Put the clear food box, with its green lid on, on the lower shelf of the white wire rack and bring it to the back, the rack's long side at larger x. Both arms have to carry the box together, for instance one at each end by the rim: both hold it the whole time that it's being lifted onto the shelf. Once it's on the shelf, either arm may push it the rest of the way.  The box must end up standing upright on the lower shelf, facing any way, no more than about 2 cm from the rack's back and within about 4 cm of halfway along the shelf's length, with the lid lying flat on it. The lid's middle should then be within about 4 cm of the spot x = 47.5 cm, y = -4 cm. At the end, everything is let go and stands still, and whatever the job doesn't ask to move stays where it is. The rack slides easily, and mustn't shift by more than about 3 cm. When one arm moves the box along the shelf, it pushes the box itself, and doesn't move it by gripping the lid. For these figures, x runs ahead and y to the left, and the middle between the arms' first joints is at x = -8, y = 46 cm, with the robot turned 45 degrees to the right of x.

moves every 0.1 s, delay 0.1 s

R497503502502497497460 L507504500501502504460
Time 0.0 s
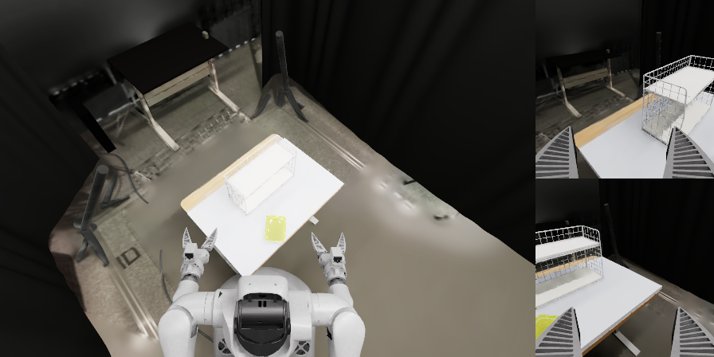C558 R568798365502541591600498499119e542752205 L429792368500536593600500500119e431748204

R494507503504494494460 L514508500501503507460
R490512505506490490460 L522514498501505510460
R487514506508487488460 L527516498502506513460
R486514507509486488467 L530517498502507514468
R487513507509487487490 L530517499502508514491
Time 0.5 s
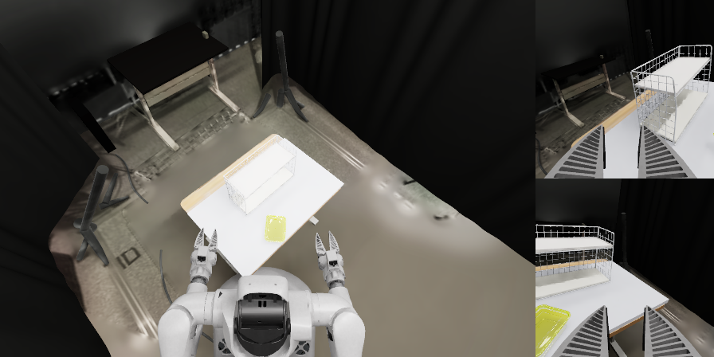C558 R565803366494532594598483512038e549754205 L438797368500533594598517494038e426748206

R487513507509487487500 L530517499502508514500
R487513508509486487500 L530516500503507514500
R487513508509486487500 L530515500503507514500
R487512508509487487500 L530515501503507514500
R488512508509487487500 L530515501503507513500
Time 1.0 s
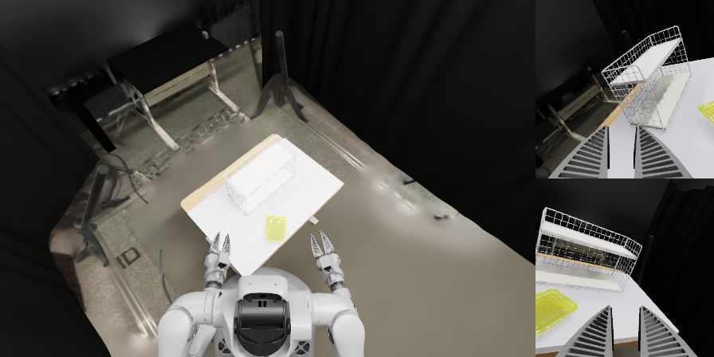C558 R558810369478522595586458529033e559762211 L452806367504530595589542483033e420753210

R489512509509487487500 L529515501503507513500
R489512509509487487500 L529516500503507514500
R489512509509487487500 L528517500502507514500
R489512509509487487500 L527517501502507514500
R490511509510487487500 L527516501503506514500
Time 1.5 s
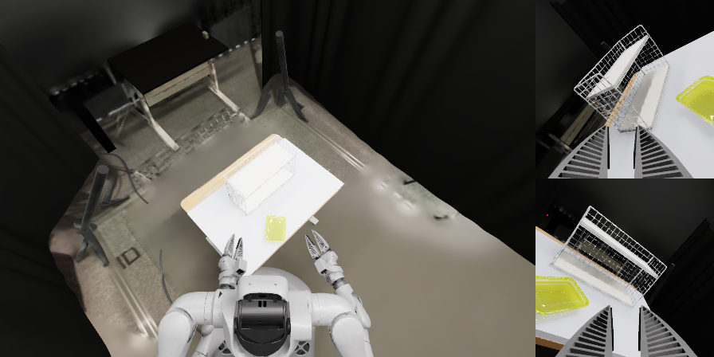C558 R551819373459515590563434540033e571773223 L469814366510527596572565475033e419762217

R490511509510487487500 L528517501503506514500
R489511509509487487500 L528517501502506514500
R489511509509487487500 L527517501502506515500
R488511508509487488500 L526517501502506515500
R488512508509487488500 L526517501503506514500
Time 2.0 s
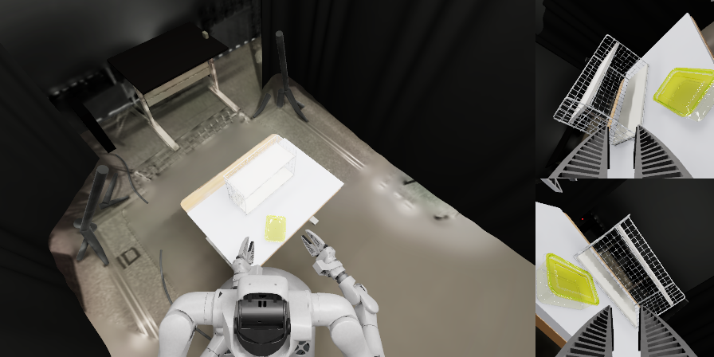C558 R547825375445514582539417540033e579780236 L482822365513526596552581471033e422770222

R488512509509486488500 L527517501503507514500
R488511509509486488500 L528517501502507514500
R489510510510487487500 L528517501502506514500
R489510509510487487500 L527517501502506514500
R489510509509487488500 L527517502502506514500
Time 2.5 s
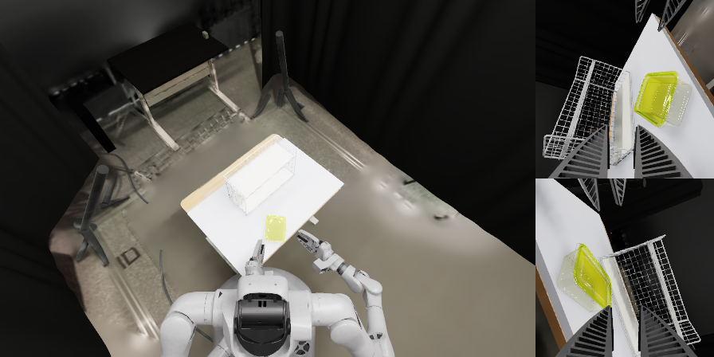C558 R541833378430517570510406533033e586785252 L497830364519525595526592471033e426777228

R490509509508488489500 L525515502502506513500
R492507509507490491500 L522513501502505511500
R494505507506492492500 L517511501502504509500
R497502505504496496500 L510507501501502505500
R498502504503497497500 L507505501501501504500
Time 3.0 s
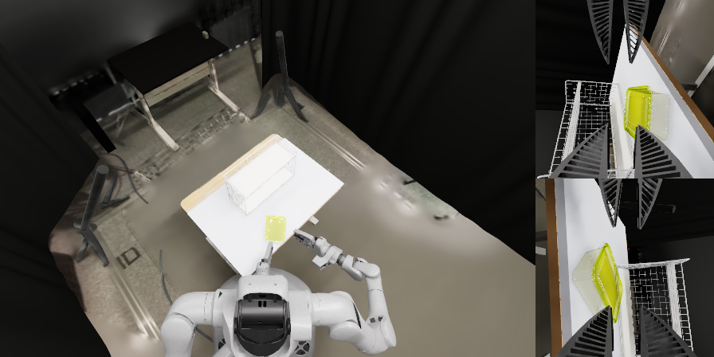C558 R536838381422522559489403521033e590786265 L507837364522526594505596473033e431782234

R497505503502496496500e509496508 L509505501501502504500
R498504504503496495500e510495509 L510505501500502504500
R501503504503497496500 L508504501500502504500
R499502503502498497500 L506503500500501503500
R499502503502498497500 L505503500501501502500
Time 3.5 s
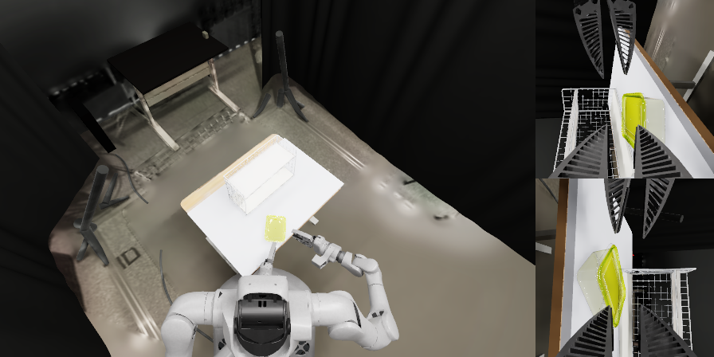C558 R535840382420524555482403517033e593785268 L511839364523526594498596473033e433784236

R499503502502498497500 L506503500501501502500
R498502503502498498500 L505502501501501503500
R498502503501498498500 L505502501
R500501503 L503502500
L502500500
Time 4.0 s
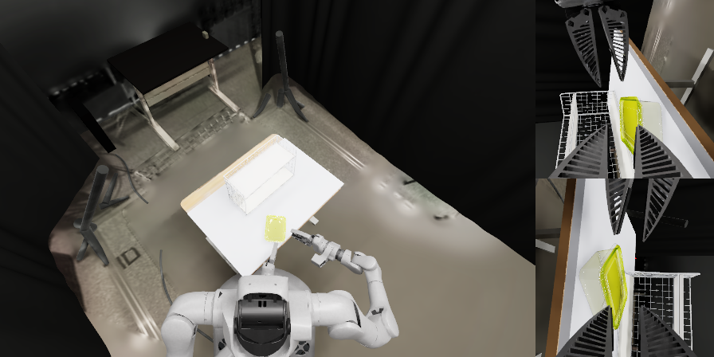C558 R534840383419526553478403514033e593785270 L513841364523526594495596474033e434785237

R501502499
R500502499
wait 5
R499506501 L501506502
R497513502 L501513504500501501500
R494516506 L500518508
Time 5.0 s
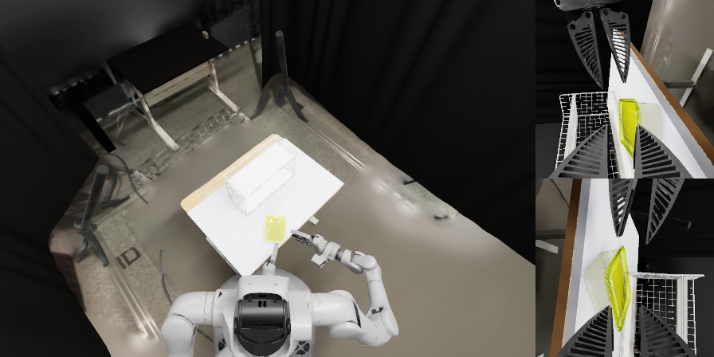C558 R534843382419527552477404515033e593785271 L514842364524526594494596474033e435785238

R492517509 L500521511
R489513512 L503518516
R486509515 L504514520
R485504514 L503507519
R487500512 L503503516
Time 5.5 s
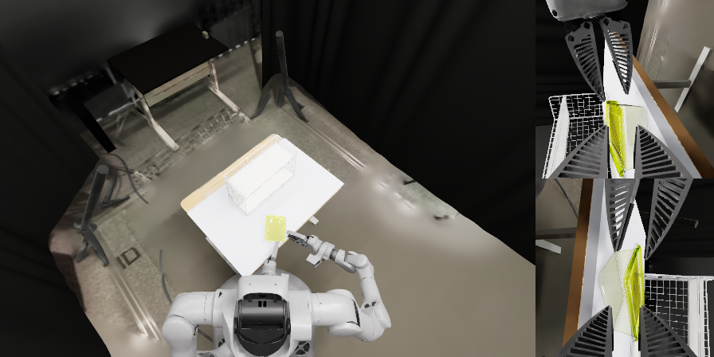C558 R528852386419527552477404515033e588788276 L515850371524526593493596475033e437789245

R491499508 L502502511
R494499506 L501502508
R497499504501501500467 L500502504499500499468
R499499502501501500467 L499502502499500499468
R499499501500500500485 L499501501500500500486
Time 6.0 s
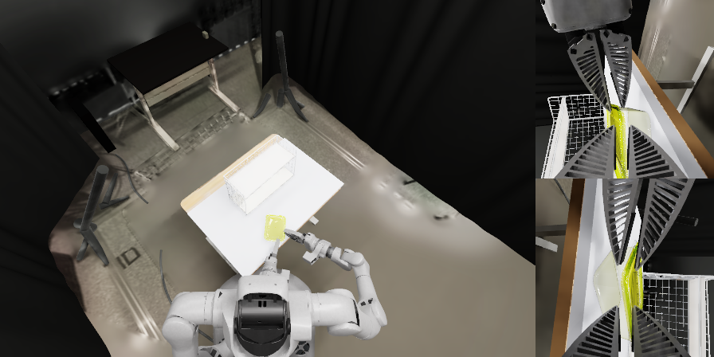C558 R525851389419526553477404514007e586789278 L516851374524526593494596475008e439790248

R500500500500500500494 L499500501500500500494
R500500500500500500494 L499501501500500500494
R500500499500500501494 L499500500500500500494
R500495500 L499495500
R499491500 L499491500
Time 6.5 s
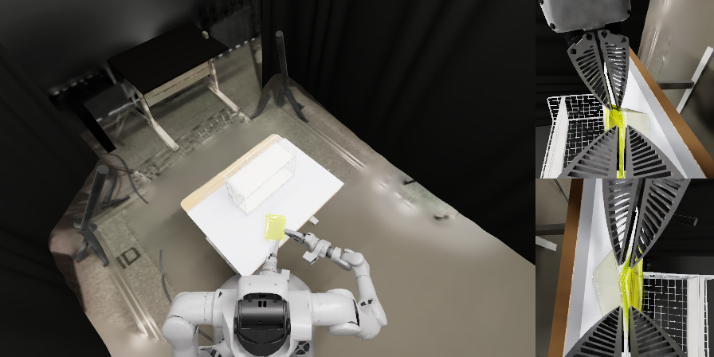C558 R525851389419526553478403514007e586789277 L516851375524526593494596474008e438790248

R499484501 L499484502
R499480501 L499481502
R499480503 L499481503
R498483504 L499484505
R499490502 L500490503
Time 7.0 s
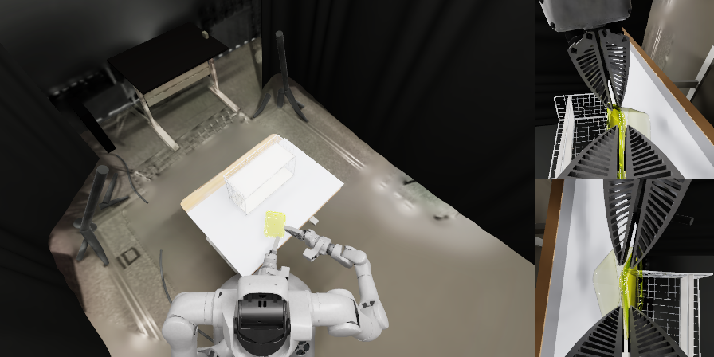C558 R525844391420526553478404514006e587789276 L516843377524526593493596475007e437790247

R499495500 L500496500
R500498499
R500498499
R499497499
R499497499
R500497499
R500498499
R499498499
R498498509500501500495 L498499509500501500494
R496498518500503500495 L496499519500503500494
R495497529500504501495 L493498531500505500494
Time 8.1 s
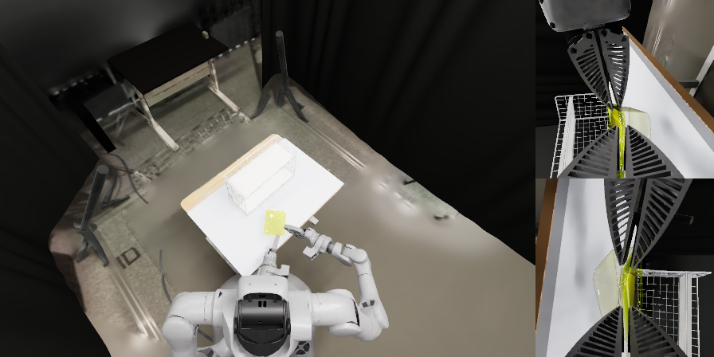C558 R525843393420527554477404514006e587789277 L515842379525527593493596474007e436790248

R493497534501505501495 L492498536501505500494
R493496533501505501495 L492497534501504500494
R493496533500505501495 L493498535501504500494
R493497535500505501495 L493499537500505500494
R493497533501505500495 L493498534501505500494
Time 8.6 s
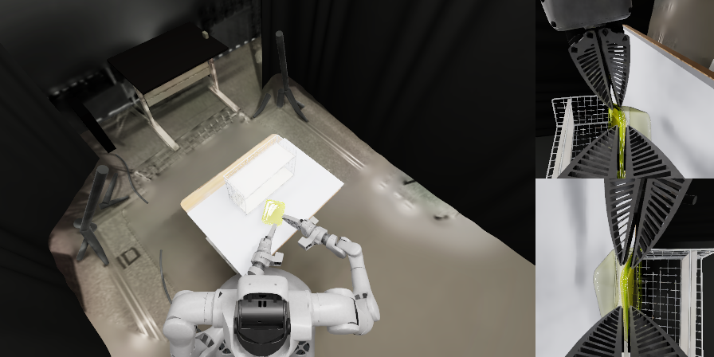C558 R523843409425527560479404517006e581791286 L512842396533527590492596475007e429793260

R493497533501505500495 L492498534501505500494
R493498534500505501495 L492500536500505501494
R494498533501504501495 L493499534500504501494
R493498533501504500495 L493499535500504500494
R493498536501505500495 L492499537500505500494
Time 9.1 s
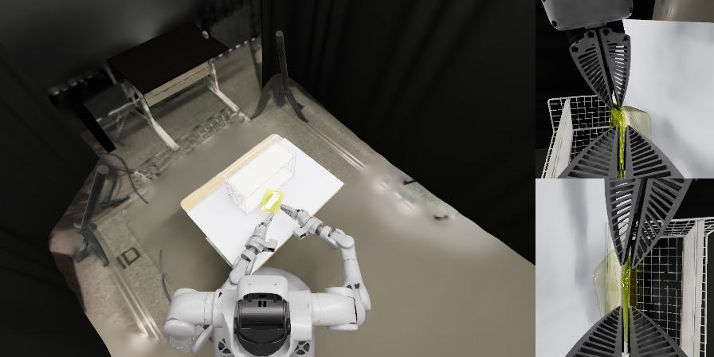C558 R520843423429526565480404518006e575791294 L509842411539527588490596475007e424794273

R493497533501505500495 L493498535501505501494
R494500532500505500495 L493501533501505501494
R494503529500504500495 L493504530500504500494
R494502527501504500495 L494503528500503500494
R495500523501503500495 L496502523501503500494
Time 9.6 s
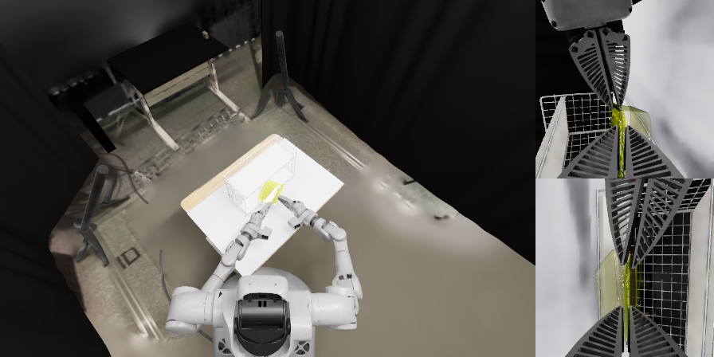C558 R518844437434527570481404520006e569790303 L505843426546527585488596476007e420793287

R496502517 L496504518
R497504513501502500495 L497505513
R497504511 L498505510500501500494
R498503509 L498505508
R498502508 L499504507
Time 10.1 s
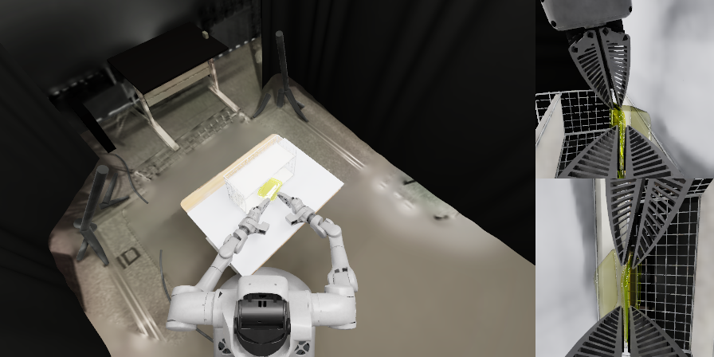C558 R517846444437526573482404519006e565788310 L504845433548526584487597477007e420791295

R498503506 L499504506500501500494
R499503505500501500495 L499505505
R499504505 L499505504
R498505505 L499506504499501500494
R499504504 L499505503
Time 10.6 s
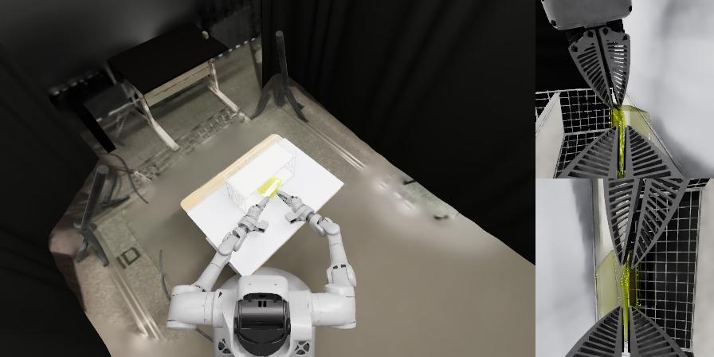C558 R516847446437525573483403519006e564787313 L503846436549525583487597478007e420791298

R499503502 L500504501
R499503500 L501504499
R500503500 L501503499
R500503500 L501503499
R500503500 L501504499
R500503500 L501503499
R499503500 L500502499
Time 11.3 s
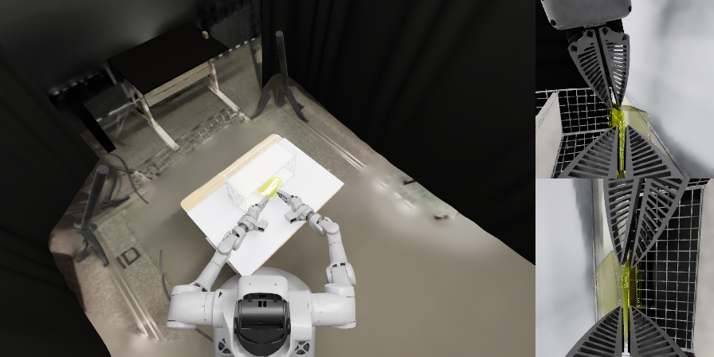C558 R516847447437526573483403519006e564787314 L503847436550526583487597478007e420790300

R500502500 L500502499
R500502500e502502496 L501502499
R500502500500501499519 L501502499500500500518
R501501500500501499519 L501500499500500500518
R501501499500500500516 L501499499500500500515
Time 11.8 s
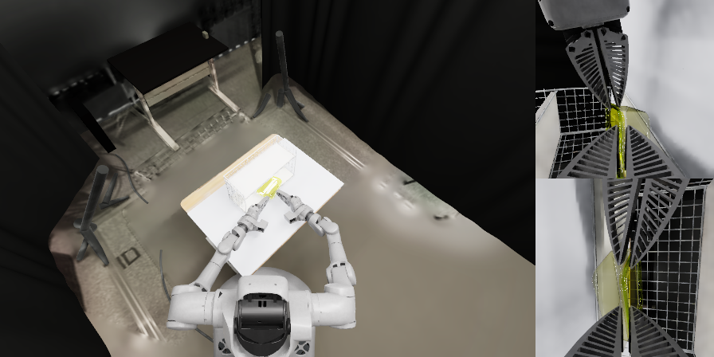C558 R516848447437526573482404519014e564787314 L503848436549526583486596477015e420790300

hold
R500498501
R499498501
hold
R496499506500503500500 L493499487
R492499511500505500500 L487498473
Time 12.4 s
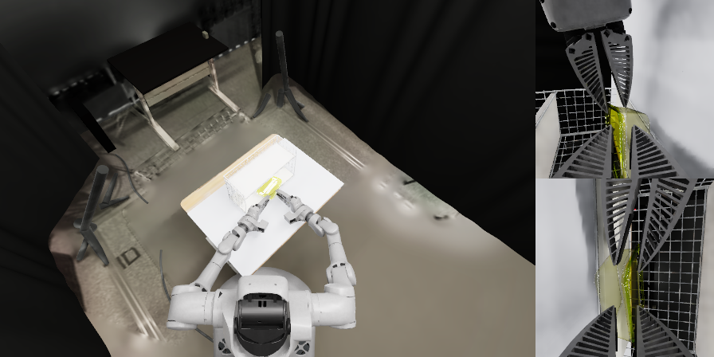C558 R516848447438526574482404519023e564787313 L503847435550526583487597478022e419790298

R490500511500505501500 L483502471
R487500509500505501500 L483502469
R484500508500505500500 L483498468
R485499505500504501500 L486499473
R486500505500505501500 L488499477
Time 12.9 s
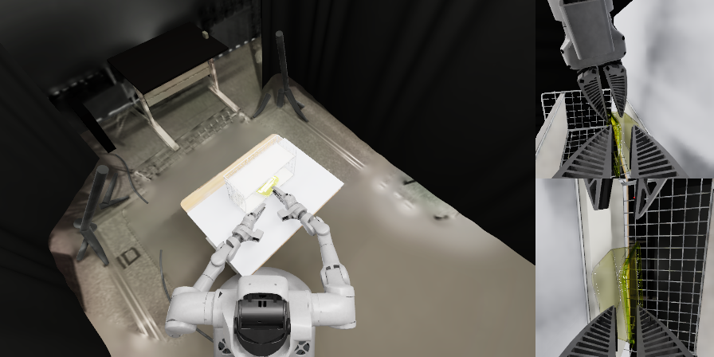C558 R509848452444526579484403521023e557788311 L497845420550526583487597478022e412790284

R487501506500505500500 L488498480
R487501505500504500500 L490498482
R490501504 L491499485
R493501501 L494499492
R494502502499502500500 L494499494
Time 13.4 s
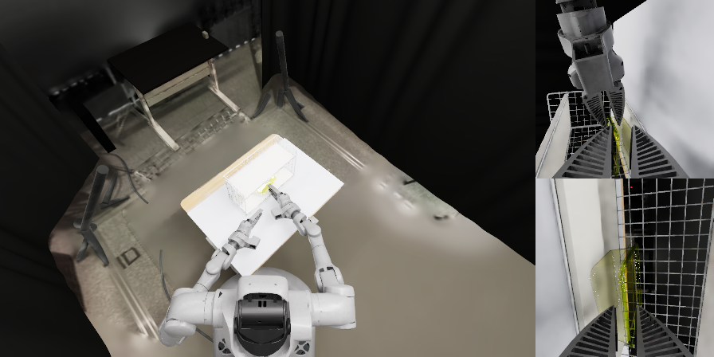C558 R504848454448526582486403521023e552789310 L493844412550526583486597478022e408788276

R493501504 L494498494
R491500503500502500500 L494499494
R493501502500502499500 L495499495
R494502502 L495499496
R494502502500502500500 L495499496
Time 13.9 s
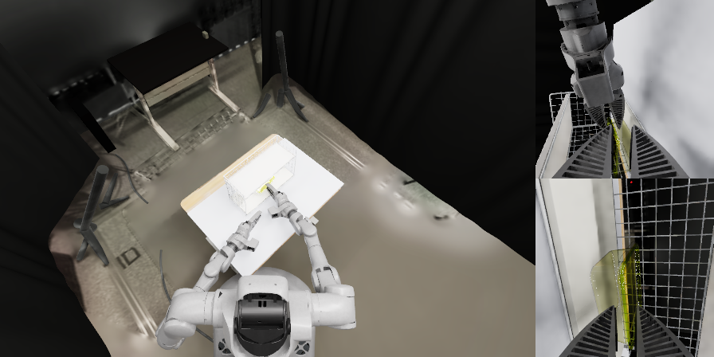C558 R502847456451526583486403522023e549789310 L492843410550526583487597478022e406787273

R494502502 L495499496
R494501502 L495499496
R496501501 L496499498
R498499501 L497500500
L497500501
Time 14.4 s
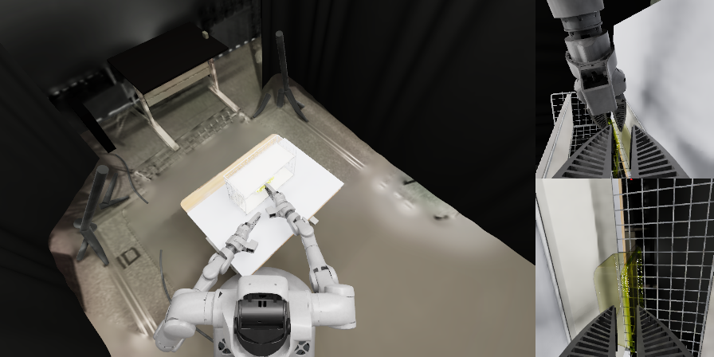C558 R500848456452526584487404523023e547789310 L491842408550526583486597478022e405787272

L497500501
L497500501
L497500502
L498501501
hold
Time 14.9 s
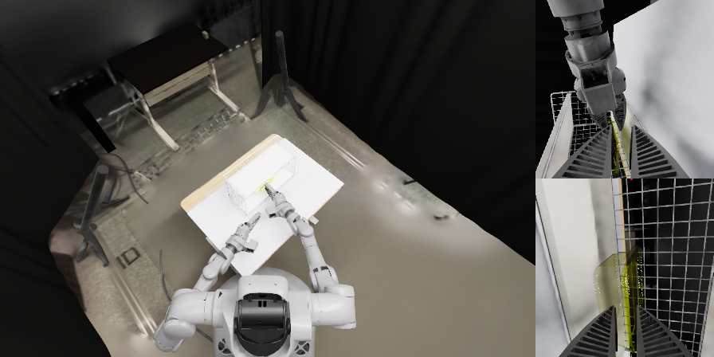C558 R500848457452526584487404523023e548789308 L491842408550526583487597478022e405787271

hold
R507499489
R514497477
R514502480
R512501481
R512495482
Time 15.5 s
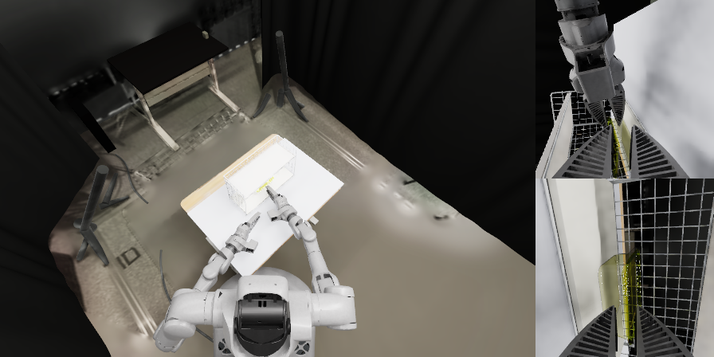C558 R502846451452526584486403522023e550792302 L491842408550526583487597478022e405787271

R512495481
R508499488
R509491487
R512481484
R509487487
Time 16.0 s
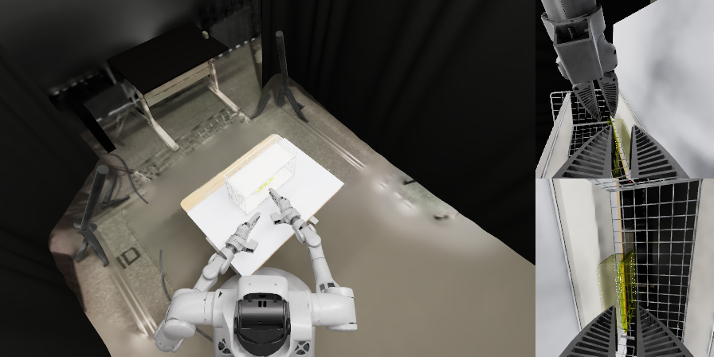C558 R506841444452526584486403522023e553794293 L491842408550526583486596477022e405787271

R504499493
R502503497
R502501499
R503501499
R503501499
R502501500
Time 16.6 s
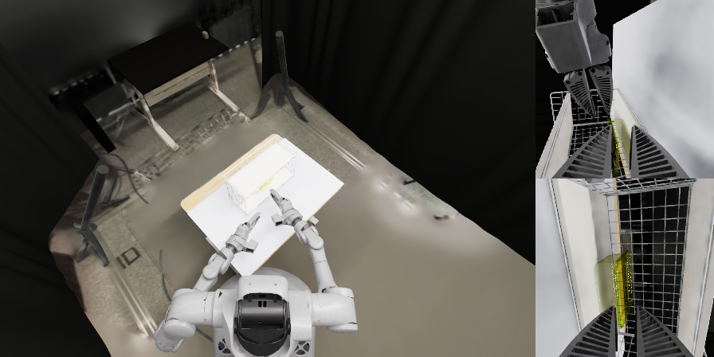C558 R508839442452526584486403522023e554795290 L491842408550526583486596477022e405787271

R501500500
hold
hold
hold
hold
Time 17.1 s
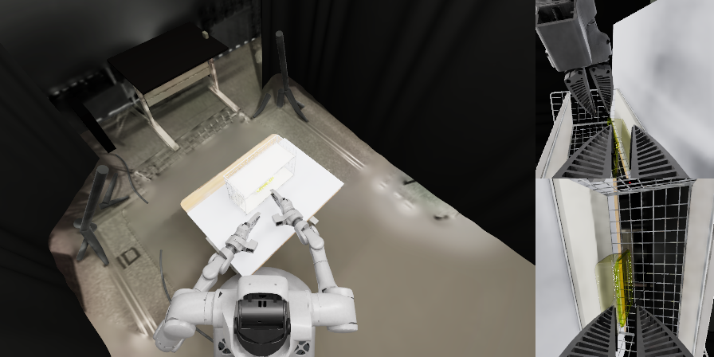C558 R508839442452526584486403522023e554795289 L491842408550526583486596477022e405787271

hold
hold
hold
hold
hold
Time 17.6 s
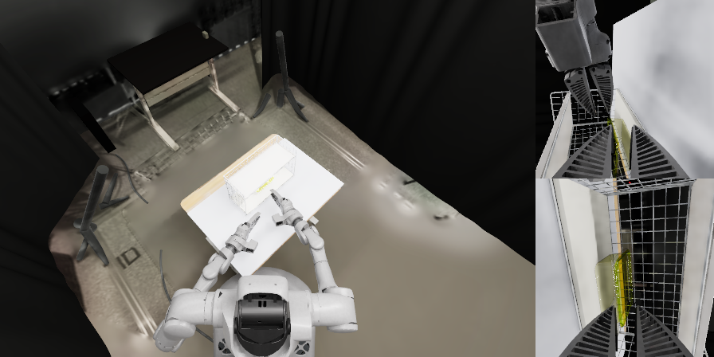C558 R508839442452526584486403522023e554795289 L491842408550526583486596477022e405787271

hold
hold
hold
hold
hold
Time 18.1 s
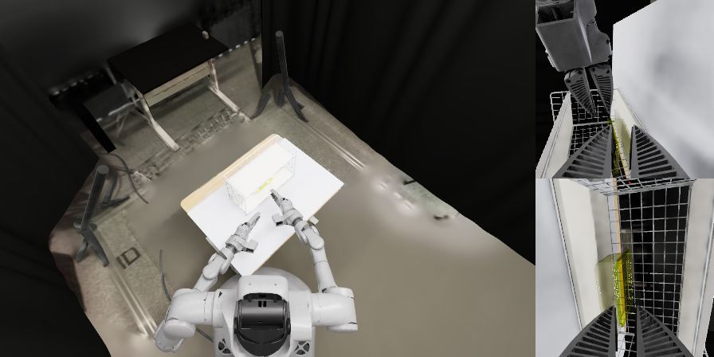C558 R508839442452526584486403522023e555795289 L491842408550526583486596477022e405787271

done
